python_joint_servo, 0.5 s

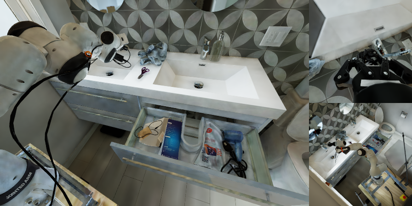R joints -14 68 43 -71 -5 184 -11, 903 231 67, 75 46 -49, -27 87 41, 69. Camera 122 -491 451, 61 35 -71, 45 -89 -5
arm.servo_j([-0.236, 1.183, 0.746, -1.244, -0.091, 3.214, -0.188])
arm.gripper.move(0.069)

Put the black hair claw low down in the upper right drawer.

arm.servo_j([-0.291, 0.802, 0.576, -1.635, -0.038, 3.170, -0.096])
arm.gripper.move(0.054)
